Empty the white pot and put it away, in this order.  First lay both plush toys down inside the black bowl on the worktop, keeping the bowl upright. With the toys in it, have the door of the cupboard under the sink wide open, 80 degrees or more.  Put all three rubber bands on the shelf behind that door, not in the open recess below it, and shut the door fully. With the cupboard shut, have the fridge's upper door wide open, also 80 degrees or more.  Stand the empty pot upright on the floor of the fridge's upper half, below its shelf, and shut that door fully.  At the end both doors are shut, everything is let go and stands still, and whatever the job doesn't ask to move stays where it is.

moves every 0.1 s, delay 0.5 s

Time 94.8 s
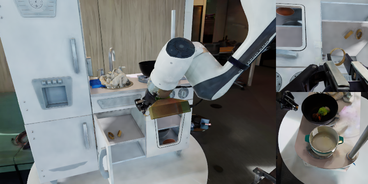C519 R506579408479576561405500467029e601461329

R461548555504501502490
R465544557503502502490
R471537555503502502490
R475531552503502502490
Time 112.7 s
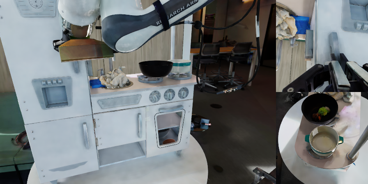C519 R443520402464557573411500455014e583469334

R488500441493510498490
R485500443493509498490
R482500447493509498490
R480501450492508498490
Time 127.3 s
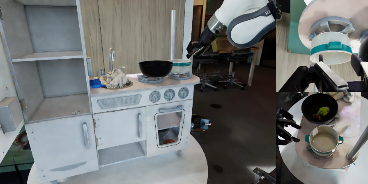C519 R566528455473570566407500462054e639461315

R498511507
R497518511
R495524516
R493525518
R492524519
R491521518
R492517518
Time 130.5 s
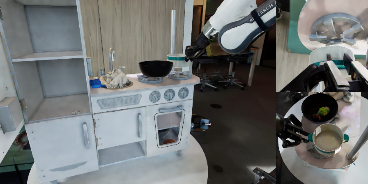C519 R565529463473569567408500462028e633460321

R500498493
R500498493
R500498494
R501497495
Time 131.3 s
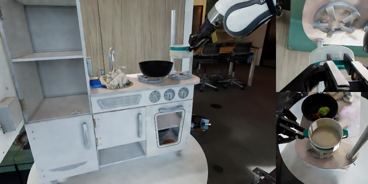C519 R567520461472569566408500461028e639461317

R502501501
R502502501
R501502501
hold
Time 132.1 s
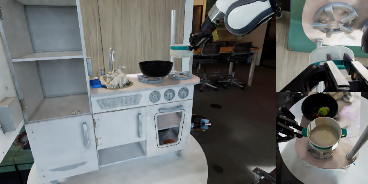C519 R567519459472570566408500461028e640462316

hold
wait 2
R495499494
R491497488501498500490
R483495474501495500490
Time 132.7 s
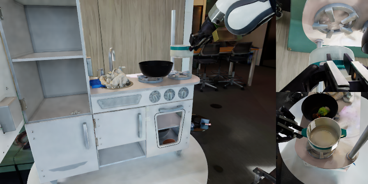C519 R567519459472570566408500461028e640462316

R477494462500494501490
R471491448500491501490
R469490438500490501490
R468489431500490502490
R468489429499490502490
R468489429499490502490
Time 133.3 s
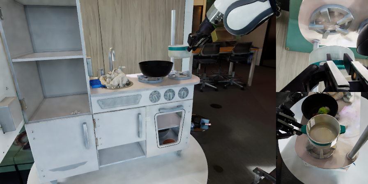C519 R562519455471570565409501458028e640462314

R467489429499490502490
R464491430498490502490
R461494431498490503490
R458497435498491503490
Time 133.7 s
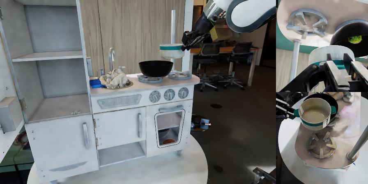C519 R551517441464570562414502449028e644463309

R455500438497492502490
R452504442497493502490
R449506446497493502490
R446510451498494502490
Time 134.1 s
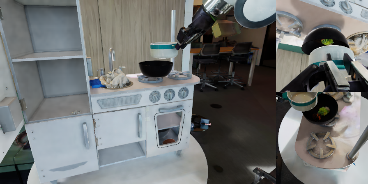C519 R540514422458569558421503439028e650466303

R442512456498494502490
R437514459498494502490
R434514462498495503490
R431512464498495503490
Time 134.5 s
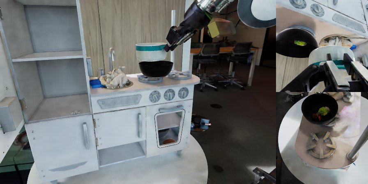C519 R525514404451569553428503431028e651467302

R430511465498495503490
R429512467498496503490
R428514469499498503490
R428518473
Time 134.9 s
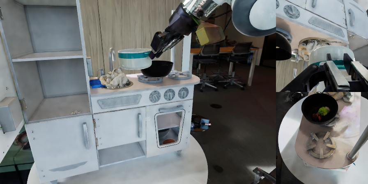C519 R510519389448570549434503425028e645464304

R428521478500502502490
R428525483500505503490
R428528487499507503490
R428531492499510503490
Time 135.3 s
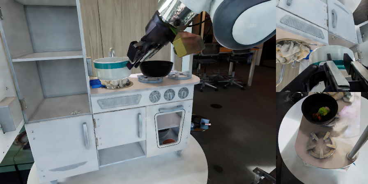C519 R492525377445571544439502421028e633461307

R428533497499512503490
R428533507500514503490
R427532516500515503490
R430529531500515503490
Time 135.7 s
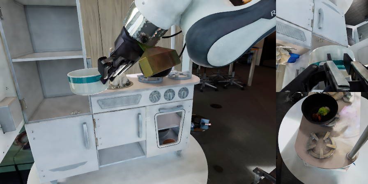C519 R473534368446571545438502422028e616459312

R433527541500514503490
R439522552501513504490
R444518559502512504490
R450514565503511503490
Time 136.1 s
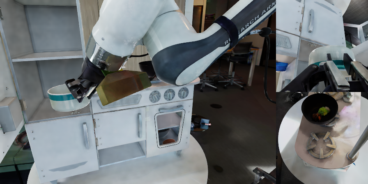C519 R456546365451571550431502428028e597462322

R454510568503510503490
R457508566504509502490
R459507564504507501490
R462506556504505501490
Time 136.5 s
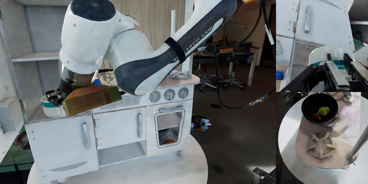C519 R441555377457572554422501437028e580470334

R465506549504504501490
R471505540504502500490
R475504533504502500490
R479504524503501500490
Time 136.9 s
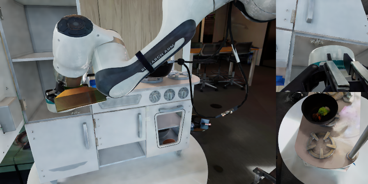C519 R432560396462572558416499446028e569481344

R483505518503501500490
R486505510503501500490
R489505505503500499490
R491501502503500499521
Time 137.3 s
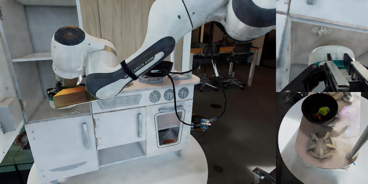C519 R425564411463571560414499449028e562491350

R493499500503500499521
R494499500503500499521
R495498500503500499513
R495497500503501500505
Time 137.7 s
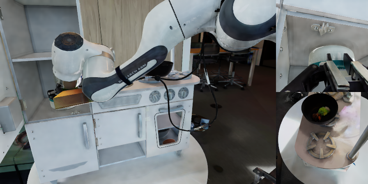C519 R422567416463571560414498449028e559497352

R495496500503501500500
R496497500
R497499500
hold
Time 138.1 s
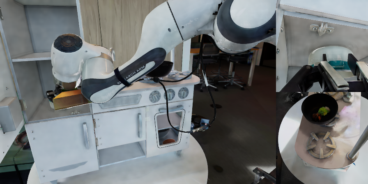C519 R421568417463571560414498449046e558498352

hold
hold
hold
hold
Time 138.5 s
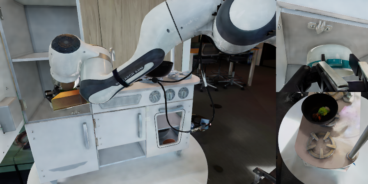C519 R420567416463570561414500449048e557499351

hold
hold
R504496493
R508491487
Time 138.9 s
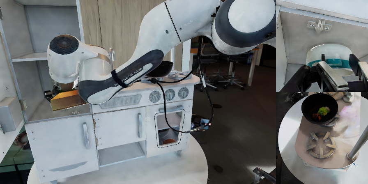C519 R420567417464570562414500449048e556499351

R514485478
R521478470
R526476461
R529476455
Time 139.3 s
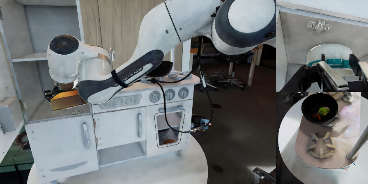C519 R420567417464570562414500450048e556499351

R529482445501499498492
R527487438501498497492
R524493430500494497494
R521497425500491497500
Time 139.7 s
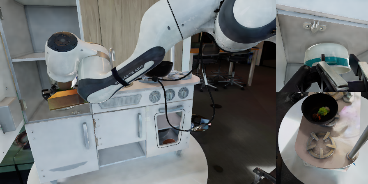C519 R420565412463569562414498450048e557496349

R520499424500486497491
R518499423500482497491
R517499423500479498483
R516498423500477498490
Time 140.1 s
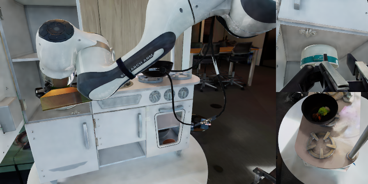C519 R423559397462570561414498448040e562488343

R515498424501476497483
R514498423501475497490
R507498425502478498481
R500499427502481498489
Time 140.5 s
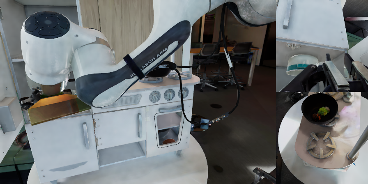C519 R423560374457572554421499439030e565481337

R484499435503490499490
R469498442503497501500
R453499456504505502500
R439501465504511504500
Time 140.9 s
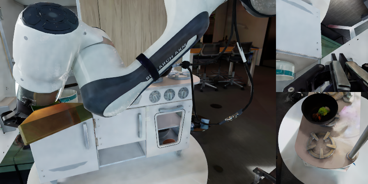C519 R424560352448573543435498424011e568478333

R433503475505514505500
R431505481505515505500
R437505496504513505500
R443504510503511505500
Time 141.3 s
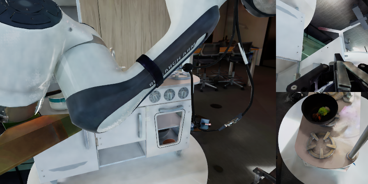C519 R418559330446573541440500420000e564481327

R456501525503507504500
R468499534503504503500
R486497534503501502500
R500495531
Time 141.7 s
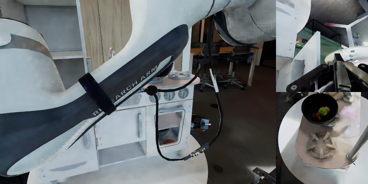C519 R405559323450571550430501429000e552492321

R516494524502498500500
R529493520502497500500
R543493519502497500500
R555493520502497501500
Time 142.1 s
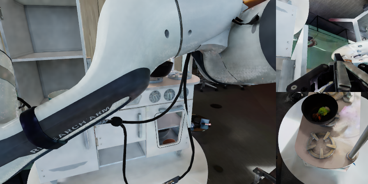C519 R394561329453568556423499436000e543507317

R565493525502497501500
R573494529503498500500
R577493537503500500500
R578492542504501501500
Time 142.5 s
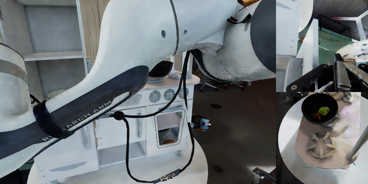C519 R397561336454569556422499437000e545503321

R574489549504502502500
R570487554505503502500
R563485558505504502500
R557486559505505503500
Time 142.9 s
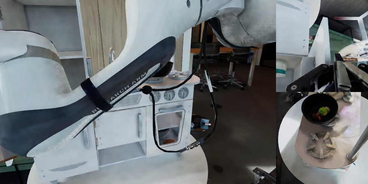C519 R411560342454568557422499437000e555489325

R548486558504505503500
R541486558504504503500
R533487556504504503500
R527488554504504503500
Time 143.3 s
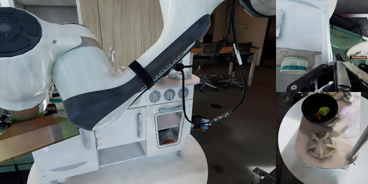C519 R426559355457567561419500442000e566478327

R520490549504504502500
R514492545503503502500
R507493539503502502500
R501492536503501502500
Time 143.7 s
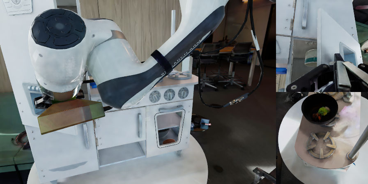C519 R438554375461563567414501450000e574473329

R496494531502500502500
R492497528
R490500523502497501500
R489502519501496500500
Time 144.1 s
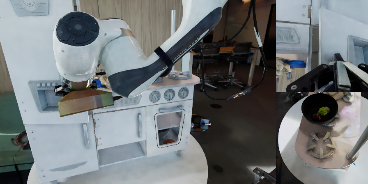C519 R444552392466560572410501457000e576472332

R489503516501496500500
R490503515501495499500
R491503510501494499500
R492503506501494499500
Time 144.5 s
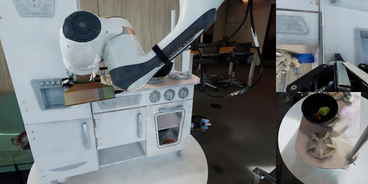C519 R445549402469558575408500462000e576473334

R494503502501494499500
R494502502501494498500
R495502502501494498500
R495502502501494498500
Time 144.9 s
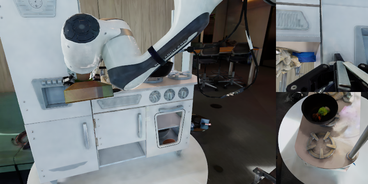C519 R444549407469558575407499463000e574474336

R496502502501496499500
R498501503
R499501504
R500500504
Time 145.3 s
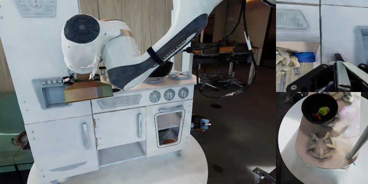C519 R443549407468558575408499462000e573475336

R500500504
R500500504
R500500504
R500500504
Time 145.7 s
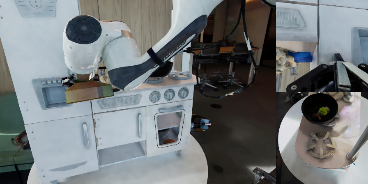C519 R442549407466558574409500459000e573475337

R500500504
R500500504
R503499498
R506499492
R512496481501500500514
R518493470500500500512
R530487457500500500532
R541480448500501501523
R548477447500503501539
R552477449500504501531
R549482457500505500531
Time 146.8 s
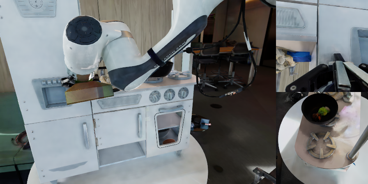C519 R442549406466558574409501458007e574474336

R544487465499505500522
R536494476499505500513
R529498485499505500505
R524501490499505500500
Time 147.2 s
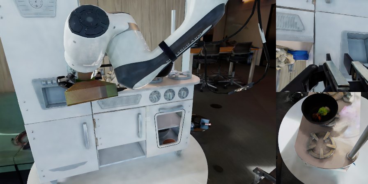C519 R446545395463557573411500455034e580470332

R520502491499505500500
R518501492499505500500
R518500492499505500500
R515499492499504500500
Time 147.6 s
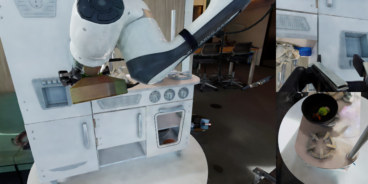C519 R452540387462557573411500454060e587465327

R511498493499503500500
R506499496
R502500499
hold
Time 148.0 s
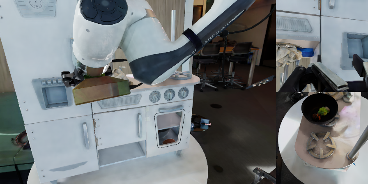C519 R455541386464557574410501456060e589464326

R498502501
R497501501
R497501501
R497501501
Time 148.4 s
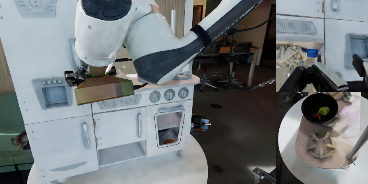C519 R458540384466558574409500459060e591463324

R497501501
R497501501
R497501501
R497501501
R497501501
R497501501
R497500501
R498500501
R498499501
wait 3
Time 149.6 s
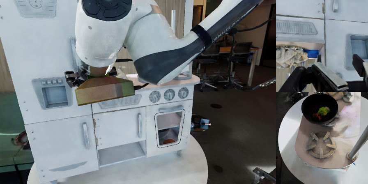C519 R458541384466558574409500459060e591463324

hold
hold
hold
hold
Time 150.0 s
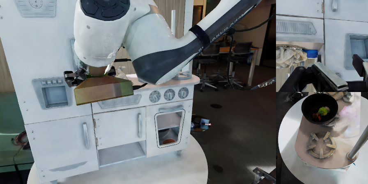C519 R458541384466558574409500459060e591464324

done
